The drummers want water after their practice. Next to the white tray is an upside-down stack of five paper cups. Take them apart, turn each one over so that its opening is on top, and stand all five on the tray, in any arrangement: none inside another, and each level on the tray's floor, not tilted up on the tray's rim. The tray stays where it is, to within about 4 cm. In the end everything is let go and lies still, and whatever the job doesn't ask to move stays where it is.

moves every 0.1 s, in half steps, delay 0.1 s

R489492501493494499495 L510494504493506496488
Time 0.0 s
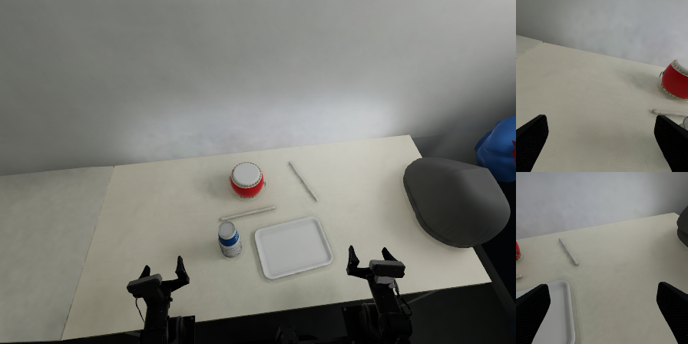C555 R585721328501527596599510496100 L423723317483530594596484523100

R477486501487486499495 L520488507486512495488
R448468507469470496500 L545474522467524492494
R424454513456458493500 L567462533453534490500
R399448523445448486500 L592458550443540495500
R385452529442444481500 L610462561441542500500
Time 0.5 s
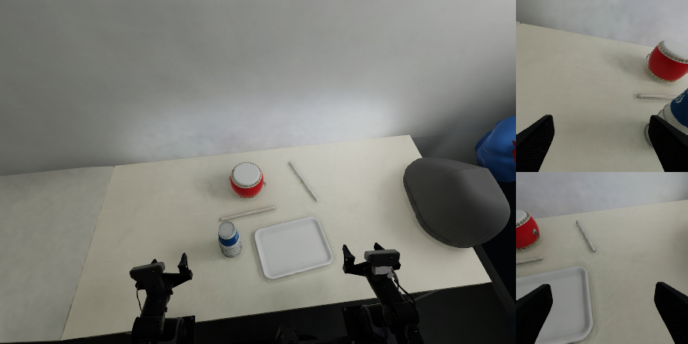C555 R576716329485545588599509512095 L431719320498548587598483512089

R371470530442444475500 L622474561445534510500
R367482529444448469500 L625484561450526520500
R368500521453452466500 L625496550462520525500
R372510514460456464500 L624504541469518526500
R403516507472468472500 L599508524480512520500
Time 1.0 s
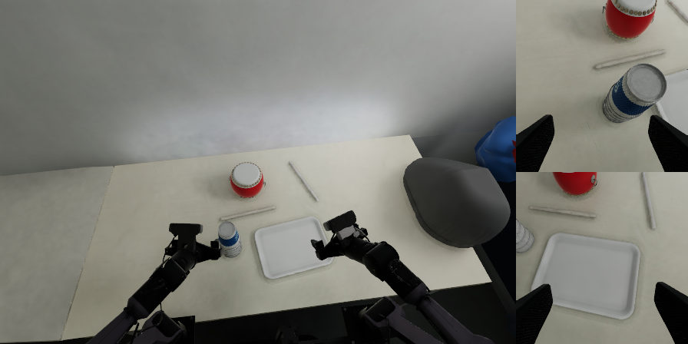C555 R549711335468578554588504547095 L457714332511577563599493491089

R431516502482478478500 L572506516488508516500
R467512500491488486500 L539506508495504509500
R487502502497496492500 L517500505
L504500504
L503498503
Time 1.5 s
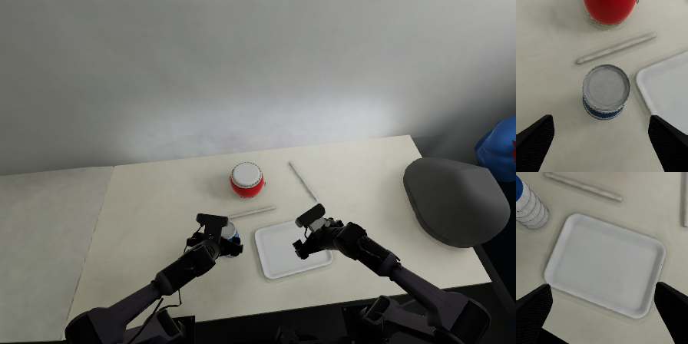C555 R538714335471587540582501557095 L468716335508583556599500486089

hold
hold
hold
hold
hold
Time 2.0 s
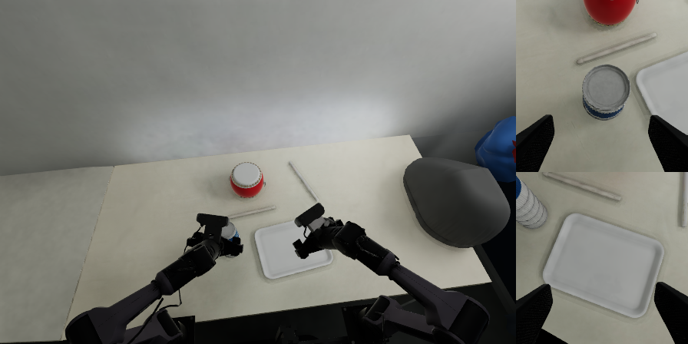C555 R538714336472587540582500557095 L468716335507583556599500486089

hold
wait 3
L500506506
L502512510
L507528522
L509542532
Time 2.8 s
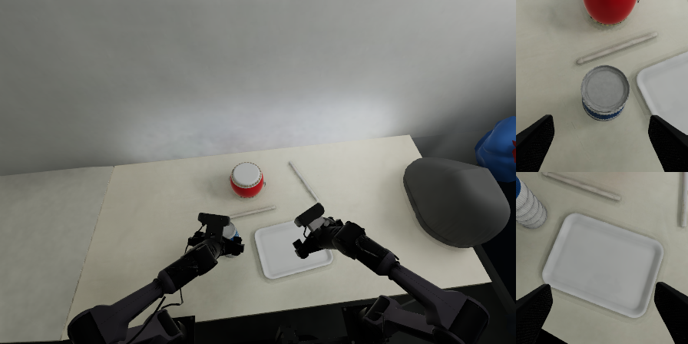C555 R538714336473587540582500557095 L469716336507583555599501486089

L509552538
L506558538
L505554534
L505548531
L501536523
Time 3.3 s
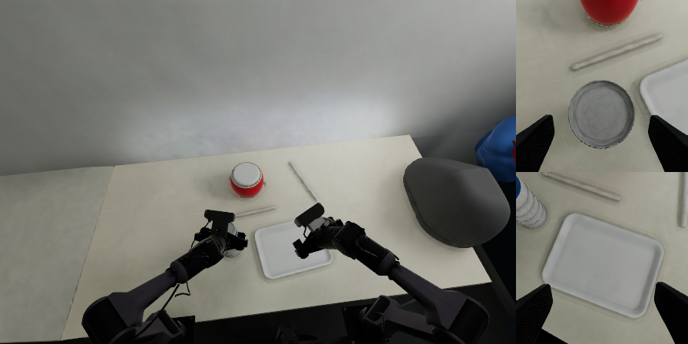C555 R538714336473587540582500557095 L471726343506583556599502486089

L499526516
L497516506
L496510502
L496508499500500500463
L496508499500500500463
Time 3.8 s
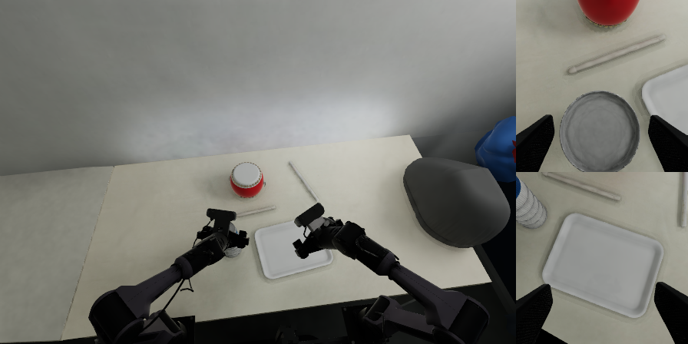C555 R538714336473587540582500557095 L471729346507583556599501486082

L496508499499498499477
L496508499497500500490
L497508497499500499490
L497508497499500499490
R497498500496502504500 L497500497
R496494502492506509500 L497490497
R490488502481516521500 L497460497
R486482504473524530500 L496428499
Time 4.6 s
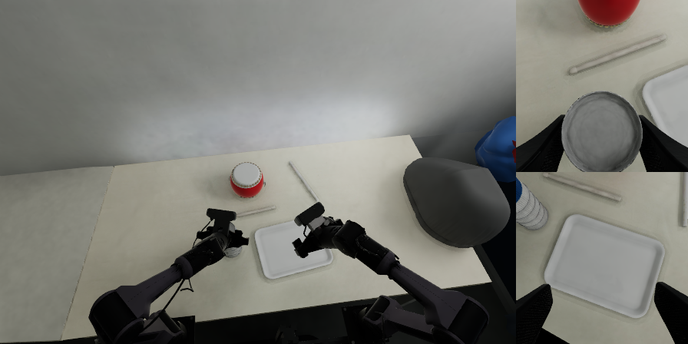C555 R537713336472587540582501557095 L471729346506582556599502486062

R479472505464530540500 L497394497498496496490
R475466507460532545500 L498378496498496493490
R472464507456534549504 L507392493490488478490
R471462506457536550500 L515414489482482463490
R471460506457536550500 L528442490476474443490
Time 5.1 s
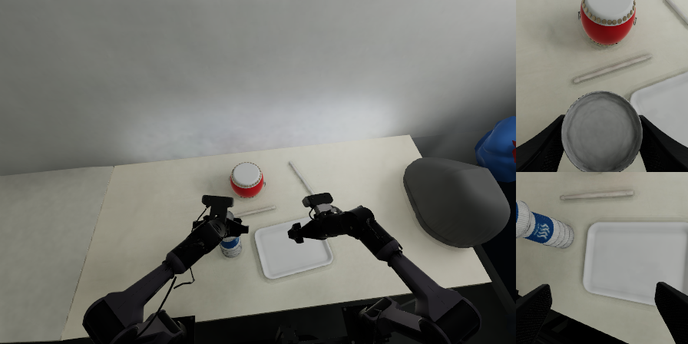C555 R534708338457586527588533534096 L472710347507583555599498489062

R471458509456536552500 L536458492472468432490
R472458510456538552500 L544466496470466425490
R471456512456538552500 L547464499472464421490
R471456512456538552500 L550462502473462419490
R471454512456538552500 L551458506474460418490
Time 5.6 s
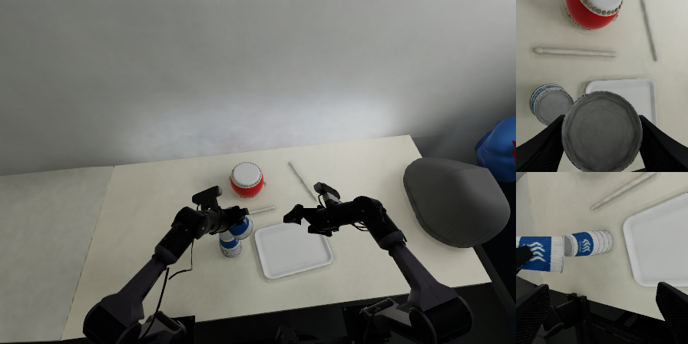C555 R528701340434573518573568493099 L479703345535584542587454519062

R472454510455538553500 L548456506474458418490
R475458510453538552500 L547458504471458418490
R477462511453538552500 L544458505471458418490
R475462513453540552500 L543458506471458418490
R480464517456538549500 L537456509473458422490
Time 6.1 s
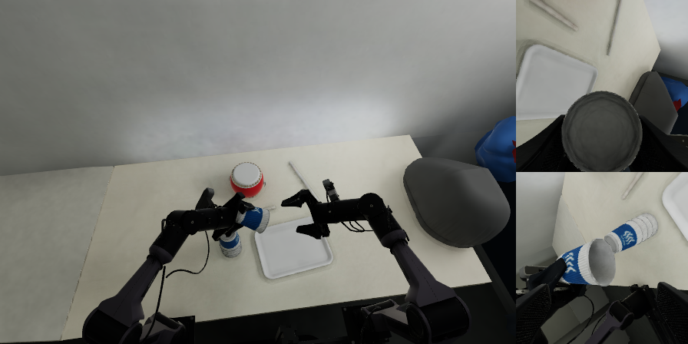C555 R522693341419555518545579459099 L488697346562568540549427548062

R484462518460538545500 L532456510475458426490
R489468515472530534500 L520464510480466442490
R495474512482524527500 L512472508486474455490
R499482507491514516500 L506482503494484473490
R501488501496508510500 L500488500499492486490
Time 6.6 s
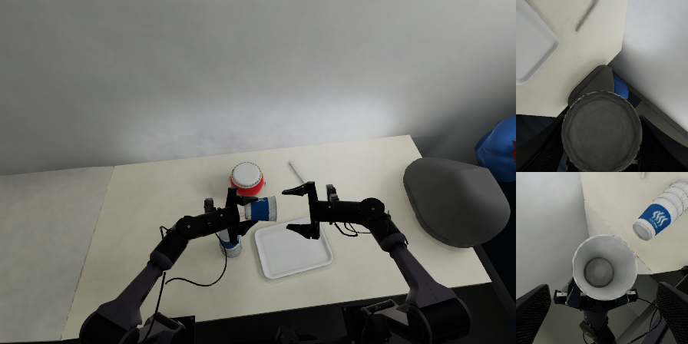C555 R519687344411538525512573432099 L496692347576544548499427568062

R501492499497504506500 L497492500503496494490
R501494499 L496494499
R501494499 L496494499
R501494499 L496494499
R501494499 L496494499
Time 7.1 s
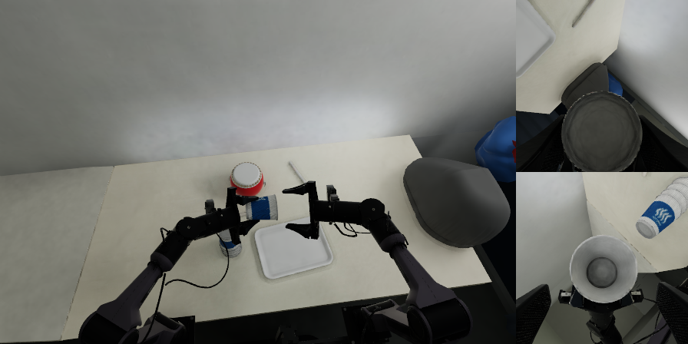C555 R518687344411537526510572431099 L496691347577541549495428569062

R501494499 L496494499
R501494499 L494494500
R501496499 L496494499
R501496499 L496496499
R503496500 L496496499
R501496499 L496496499
R501496499 L497496500
R500496500 L497496500
R500496500 L496496499
R503496500 L497496500
R501496499 L497496500
R501496499 L497496500
R501496499 L497496500
R501496499 L497496500
R501496499 L497496500
R501496501 L497498500
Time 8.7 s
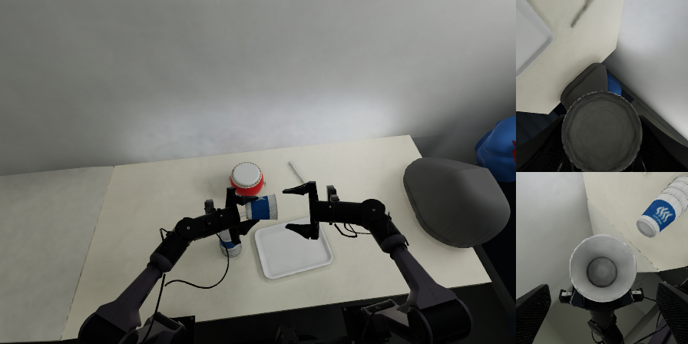C555 R518687344411537526509572431099 L496691347577541549495427568062

hold
hold
hold
hold
R492502503
R482506508
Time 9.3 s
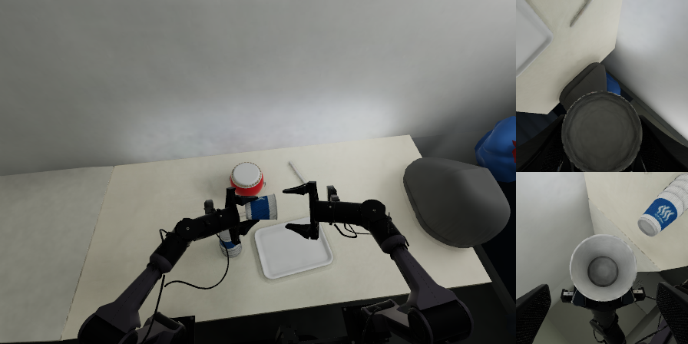C555 R518686344411536527508572431099 L496691347577540550494427568062

R464512516503502500500
R449520521
R443524527
R443522527500502500500
R456516522
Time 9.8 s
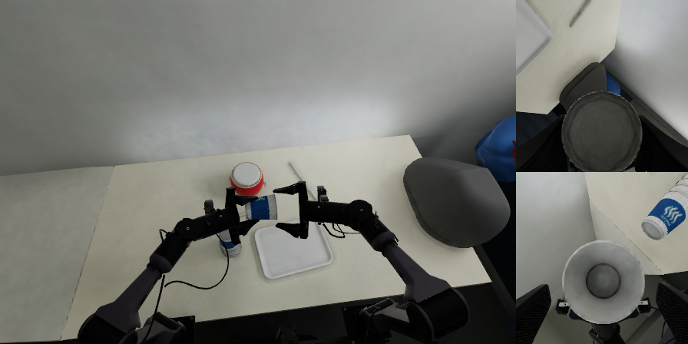C555 R512689346411536528508572431099 L496691347577540550494427568062

R467510516
R481504512
R489500509
R493500507501500499472
R495500506501500499472
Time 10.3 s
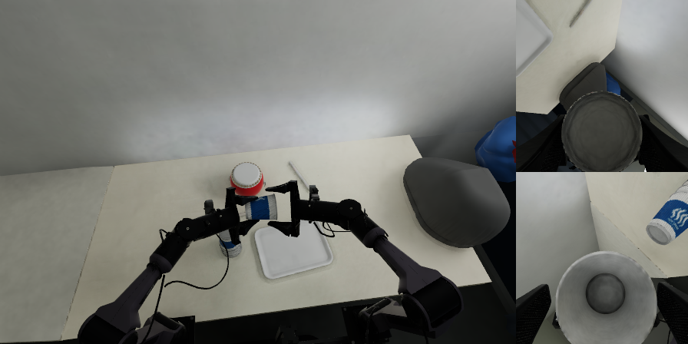C555 R506691349411536529506572431093 L496691347577540550494427568062

R495500503501500499485
R496500504501500499495
R496500504501498499495
R495500503501498499495
R495498503501498499505 L500502497499500501526
R496500504 L499502499499500501526
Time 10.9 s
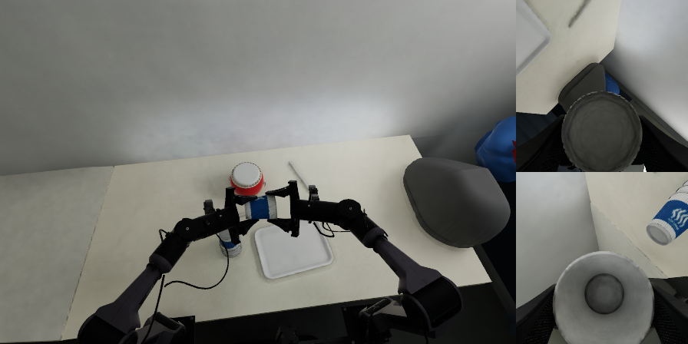C555 R506691349411536529506572431076 L496690347577540550494427568066

R499500504 L487500496500500500518
R503500503 L476500497
R513500504 L454504491502504504500
R520500502 L438506488503506508500
R525510499506492484500 L442520481510518528500
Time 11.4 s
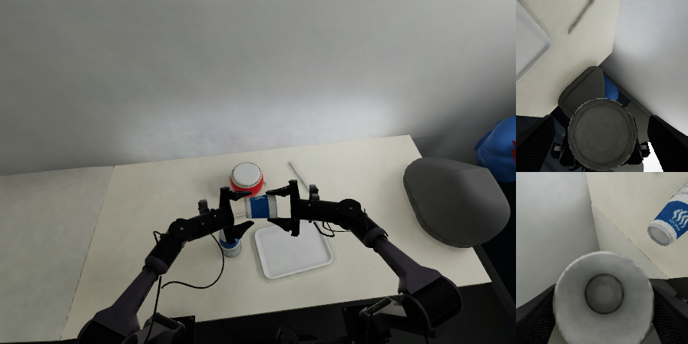C555 R507691350412536530506572431076 L490691347575540552494426567087

R529520491513486471500 L453532477517526544500
R530536487523478451500 L465548476523536564500
R535544488532472437500 L468552479530540575500
R536548490536470427500 L469552483533542580500
R539554489537468423500 L471554485533542583500
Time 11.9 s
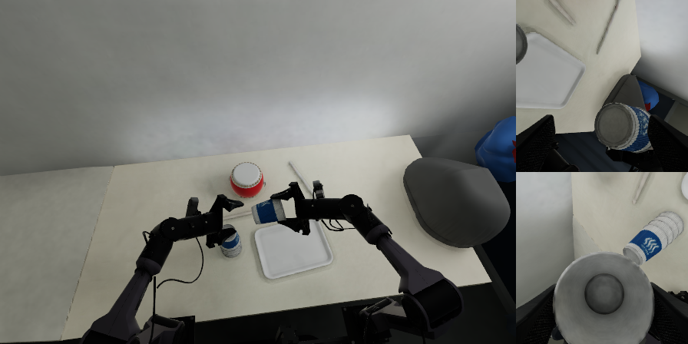C555 R513697349421554527532575442076 L481698343567560544533423554087

R539556489535468422500 L471556485533542583500
R542558492535470422500 L471558487531542582500
R541558496535472422500 L470556489531542582500
R543558500537472420500 L468554490531540582500
R544558502537474420500 L467558492533538580500
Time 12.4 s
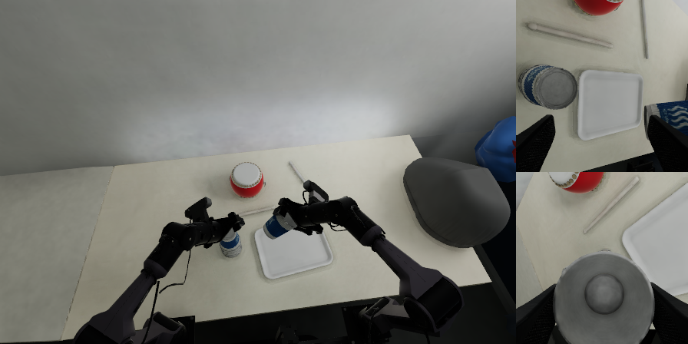C555 R520707346450582529577557472076 L476709339540581543583448520087

R546556506538474421500 L466558493533538580500
R544552507538476424500 L472558499531534571500
R544552507535476424500 L477558501529528561500
R539542508528482439500 L486552504518518540500
R530530508523488453500 L495542506513510522500
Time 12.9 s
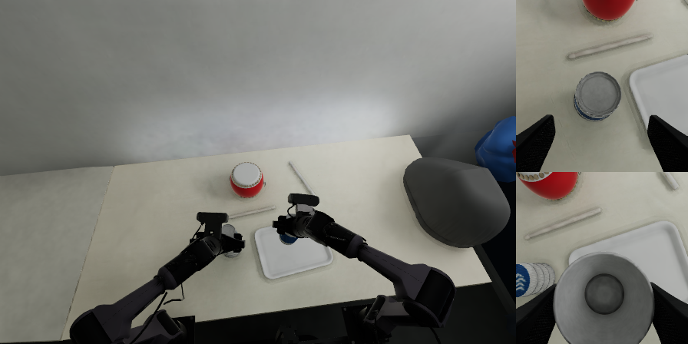C555 R528717345486588544599516500076 L470720337510584553599494490087

R519516509514494472500 L502524507506504508500
R513508509506498484500 L506512505
R510506507504500490500 L504504504
R510506507502500491500 L504504504
R510506507502500491500 L504504504
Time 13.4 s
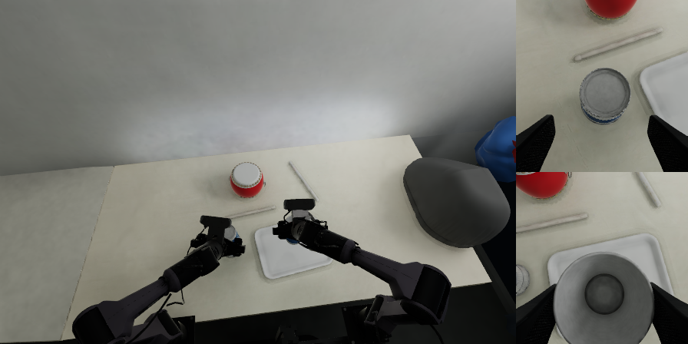C555 R530719345495586550600503505076 L469724337507583555599501487087

R509506505502500491500 L504504504
R509506505501500493500 L503504503
R509506505501500493500 L503504503
R509506505501500493500 L503502503
R509506505501500493500 L503502503
R509506505501500493500 L503502503
R509506505501500493500 L503502503
R506504505 L503502503
R503502503
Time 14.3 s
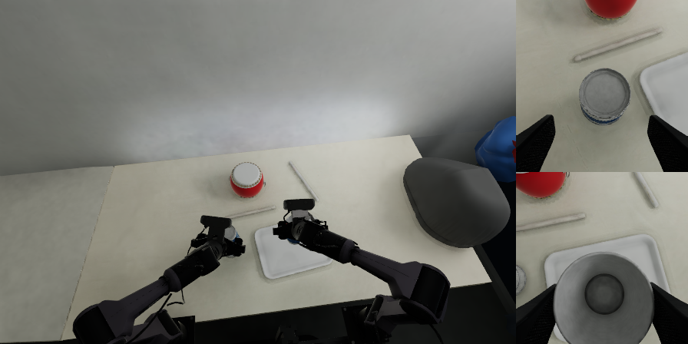C555 R530719346496586550600501505076 L469724337507583555599501487087

hold
hold
hold
hold
R501514501503500500500 L500504503
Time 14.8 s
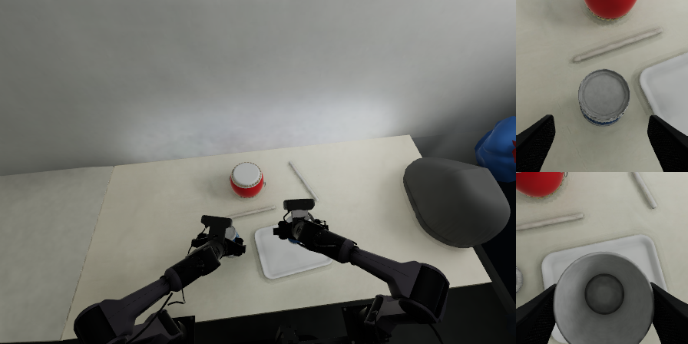C555 R531720346498586550600500505076 L469724338506583555599501487087

R500528503504502501500 L502510507
R497562503506502503500 L502520515
R492588503507500507500 L500532521
R487602502506498508500 L500538527
R487604502503498508500 L500542530
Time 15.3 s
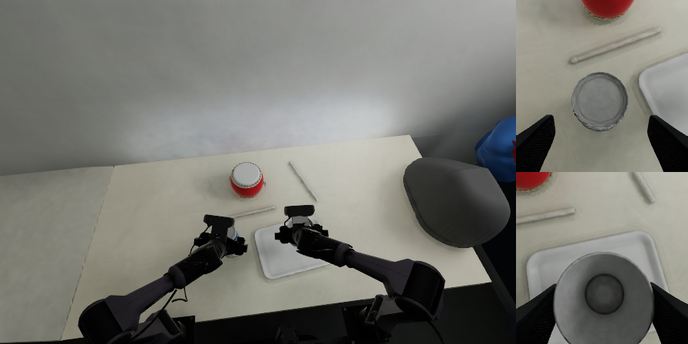C555 R533731346500585553600497504076 L471727340507583555599501486087

R485584502503498508500 L499538528
R484568499502498507500 L499534526
R486542501502498507500 L497524519
R487528499500500506500 L496518513
R489512498500500506500 L493510507
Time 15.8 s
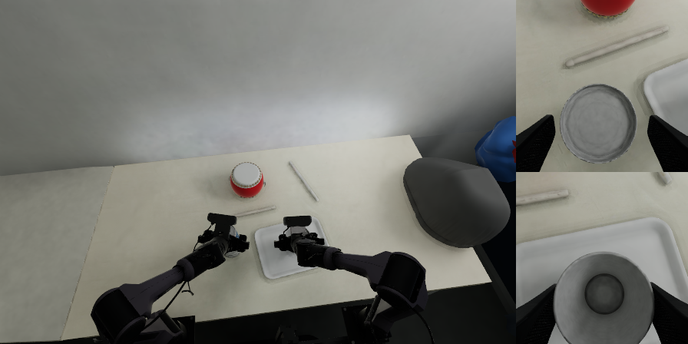C555 R533746347499584554600498504076 L471734344507583555599501486087

R491506498 L493504505
R493502496499500504514 L493502502500498500464
R493502496499500504512 L493502502500498500464
R493502496499500504507 L493502502500498500477
R493502496 L493502502500498500490
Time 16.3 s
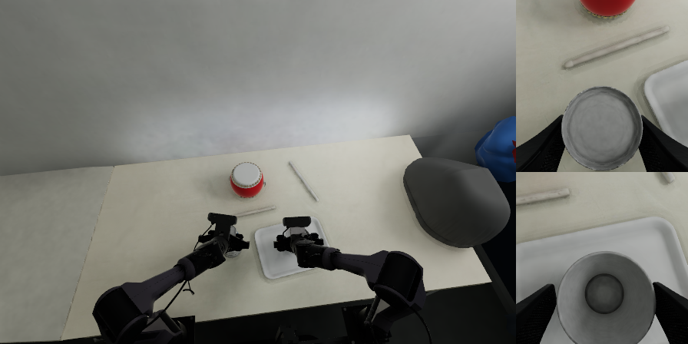C555 R532747347499584555600499504088 L472735345507583556599501486062

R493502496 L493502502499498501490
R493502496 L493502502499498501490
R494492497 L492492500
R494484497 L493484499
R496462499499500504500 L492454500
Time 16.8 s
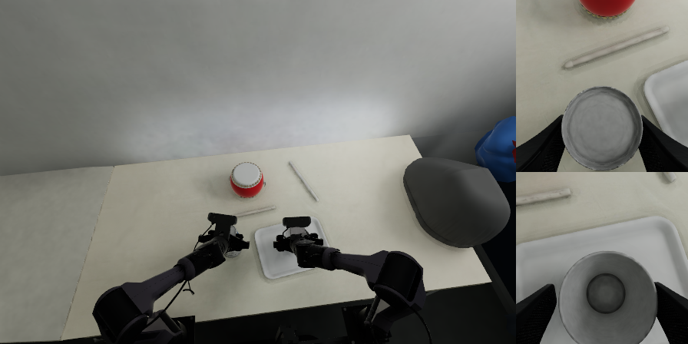C555 R532747347498584554600499504088 L472735345507583556599501485062

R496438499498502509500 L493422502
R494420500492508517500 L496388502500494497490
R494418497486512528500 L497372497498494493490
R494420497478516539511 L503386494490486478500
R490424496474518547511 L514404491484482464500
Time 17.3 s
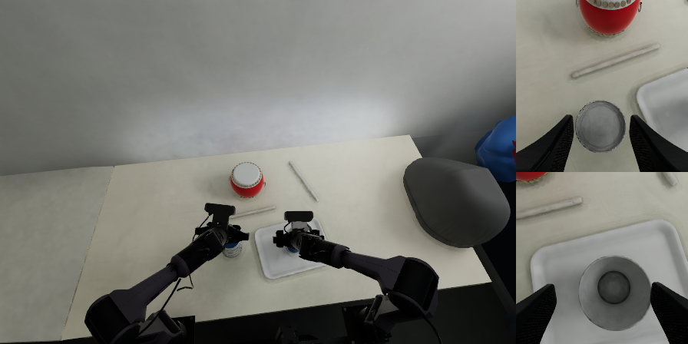C555 R530737346491586550600510502090 L472718346507583556599499488052

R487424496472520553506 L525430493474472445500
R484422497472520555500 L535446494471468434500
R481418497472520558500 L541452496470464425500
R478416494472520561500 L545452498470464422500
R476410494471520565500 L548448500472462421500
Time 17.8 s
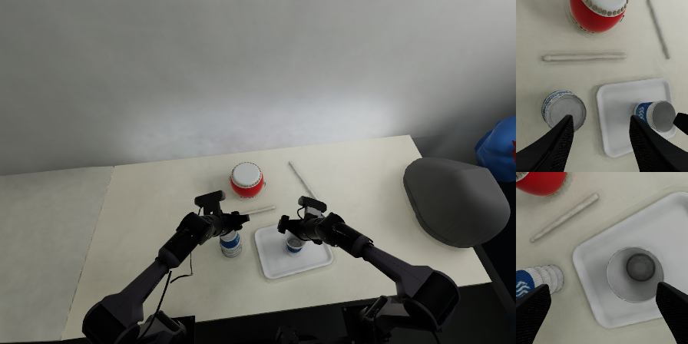C555 R528724345467588535590541482098 L477708345529585544592462512052

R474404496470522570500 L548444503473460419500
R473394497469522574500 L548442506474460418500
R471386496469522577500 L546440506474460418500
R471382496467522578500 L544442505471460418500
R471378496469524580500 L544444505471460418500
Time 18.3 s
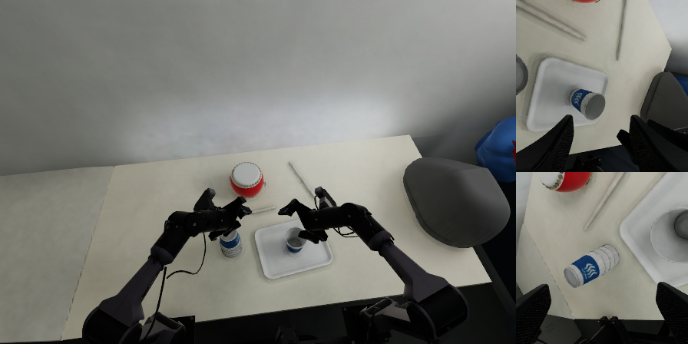C555 R524709344435572525558567454098 L487700346559570541554428545052

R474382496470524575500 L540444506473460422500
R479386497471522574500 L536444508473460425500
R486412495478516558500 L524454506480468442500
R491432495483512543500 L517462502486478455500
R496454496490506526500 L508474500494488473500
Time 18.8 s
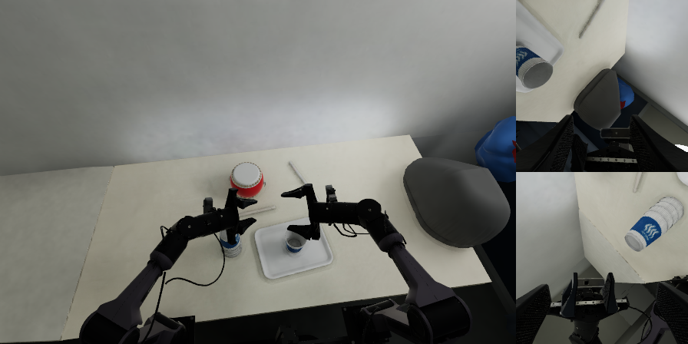C555 R519692345415545526519573435098 L494694347574547547506425566052

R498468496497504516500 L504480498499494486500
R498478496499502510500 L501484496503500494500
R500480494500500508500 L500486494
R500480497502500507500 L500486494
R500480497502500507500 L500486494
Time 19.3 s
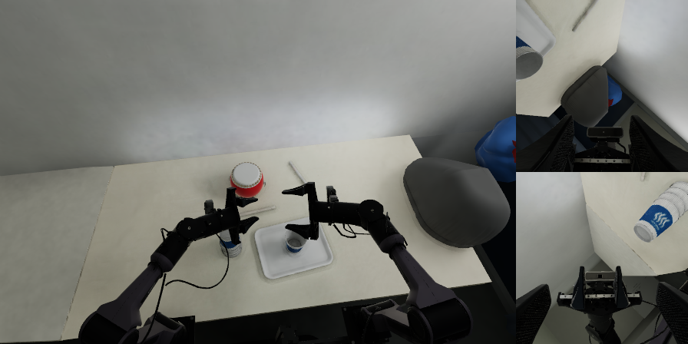C555 R518689345412539527510572431098 L496692348576542550495427569052

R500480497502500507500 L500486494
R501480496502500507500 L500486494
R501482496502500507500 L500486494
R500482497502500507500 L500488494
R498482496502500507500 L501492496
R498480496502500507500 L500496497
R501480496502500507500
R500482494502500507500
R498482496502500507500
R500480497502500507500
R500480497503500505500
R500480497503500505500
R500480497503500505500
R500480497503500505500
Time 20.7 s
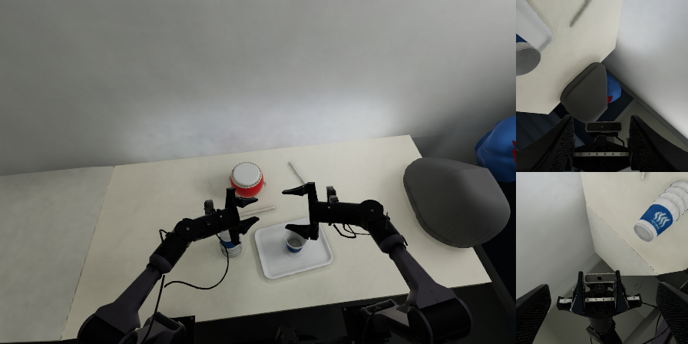C555 R518689345412539527510571431098 L496691347577540550495427568052

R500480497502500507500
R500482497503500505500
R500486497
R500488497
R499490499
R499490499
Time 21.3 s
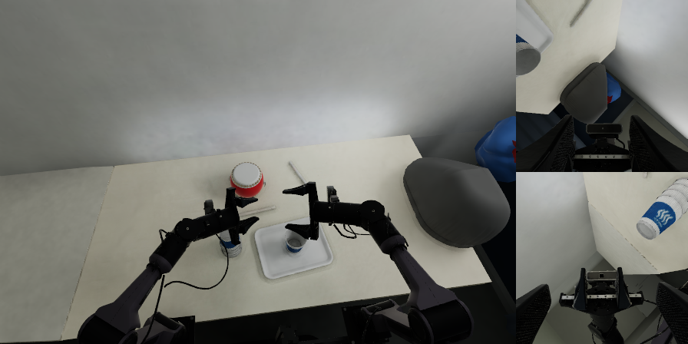C555 R518687344411537527509572431098 L496691347577540550495427568052

R499490499
R500492500 L497506497503504508536
R499492499 L493510496507508517536
R499492499 L480526490515518537522
R499490499 L469538486523528555500
R499492499 L459548482529536569500
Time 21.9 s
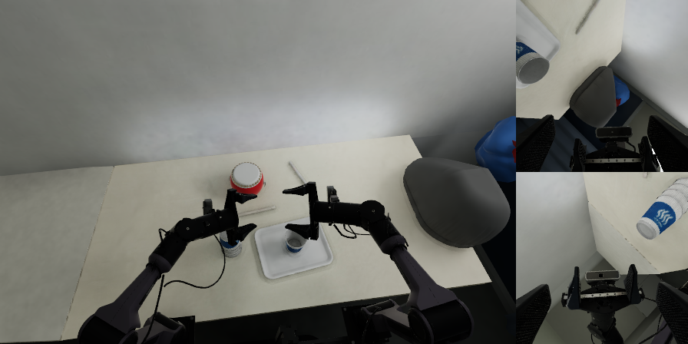C555 R518687344411537528509572431098 L494693346575547547507424565087

R499492499 L454552483533540578500
R499492499 L451552486536540580500
R499492499 L448552486536540580500
R499490499 L451552486536540580500
R500492500 L451550486534542582500
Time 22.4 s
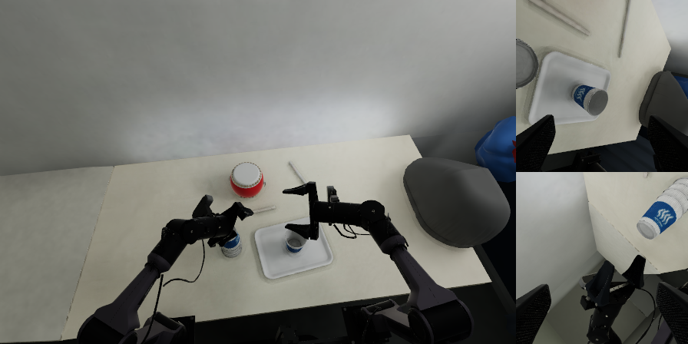C555 R518687344411537528509572431098 L485703342558571541556429543087

R500494500 L451550486534542582500
R500496500 L448552486534540582500
R501496499 L448554486533540580500
R501494499 L448552489534538579500
R500496500 L459552492529532566500
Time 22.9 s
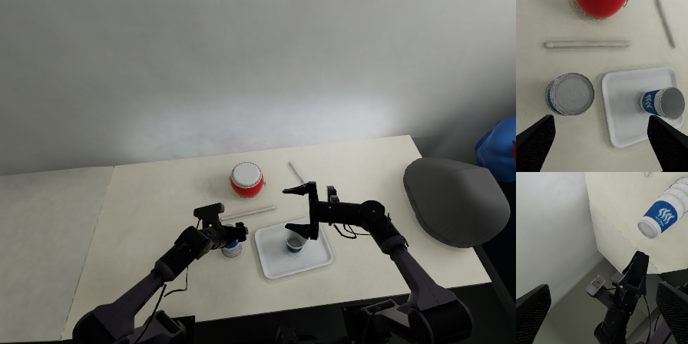C555 R518687344411536528508572431098 L475714338524585546596472503087

L466552496526526552500
L480542501517516532500
L493532505511510515500
L506516505507504504500
L509508505
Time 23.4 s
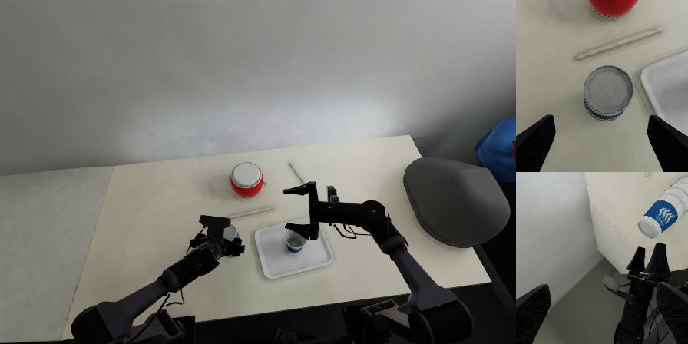C555 R518687344411536528508572431098 L468723336506584554599501488087

L510504504
L507504504
L509506502
L507506504
L507504504
L507504504
L507504504
L507504504
L507504504
L507504504
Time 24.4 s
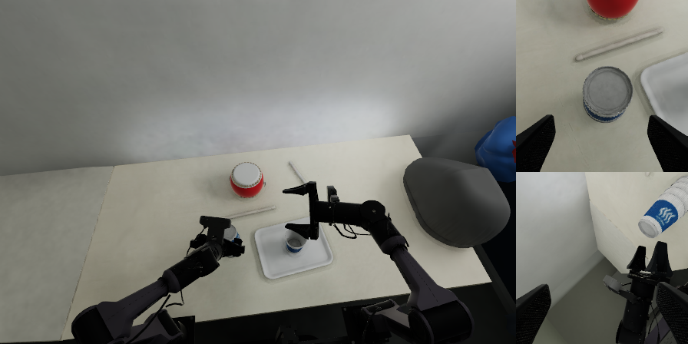C555 R518686344411536528508572432098 L469723337506583555599501488087

L504504501
hold
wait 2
L505508507
L505516512
L506534527
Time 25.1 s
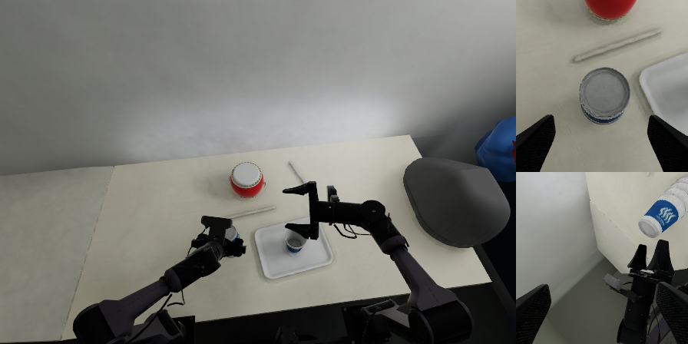C555 R518686344411536528508573432098 L469724337506583556599501487087

L505546537
L504552541
L504550541
L502536531
L500526524
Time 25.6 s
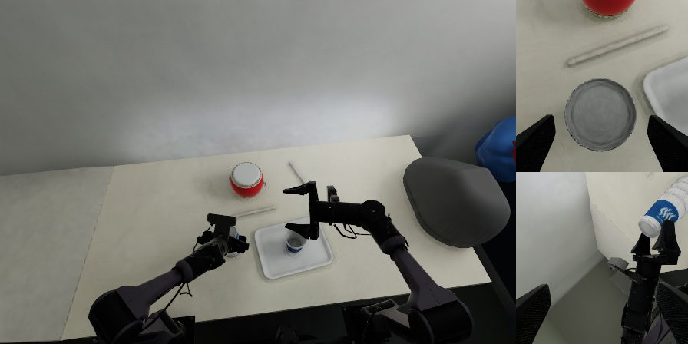C555 R518686344411536528508573432098 L471733344506583555599502486087

L498512514
L496506507
L495502503500498500464
L495500503500498500464
L495500503500498500478
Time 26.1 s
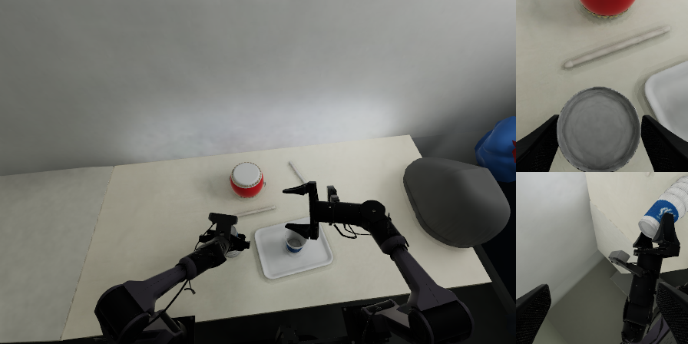C555 R518686344411536528508573432098 L472736345507583556599501486068

L495500503500498500489
L495500503500498500489
L495500503500498500489
L495492503
L496484502
L497452500
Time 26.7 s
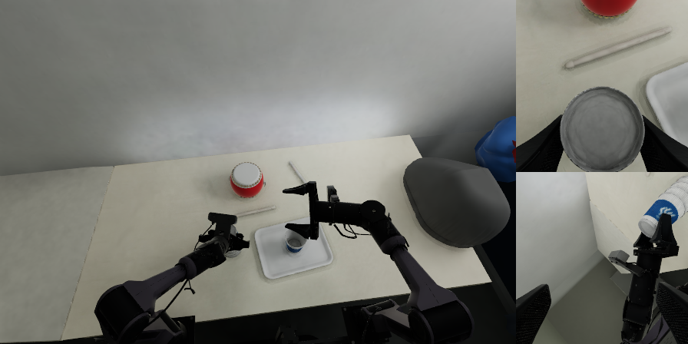C555 R518686344411536528508573432098 L471736346507583556599501486063

L497420500
L500386500500496497490
L501370499498496493490
L510384495490488478490
L518402492484482461490
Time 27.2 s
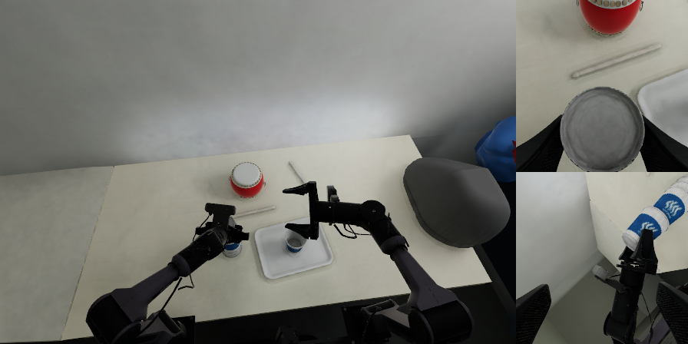C555 R518686344411536528508573432098 L472722346506583556599501488063

L529428491476474443490
L539442492472468432490
L546446493470466425490
L548446495470464422490
L551446497472464421490
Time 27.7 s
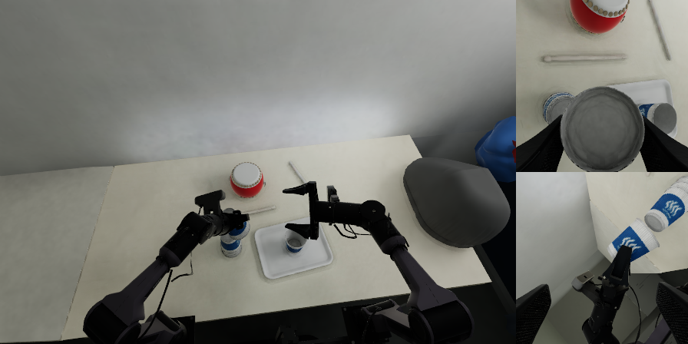C555 R518686344411536528508573432098 L477709346526585546594466509063

L551442500473462419490
L551436503474462418490
L551436503474460418490
L550440502474460418490
L547440502473460419490
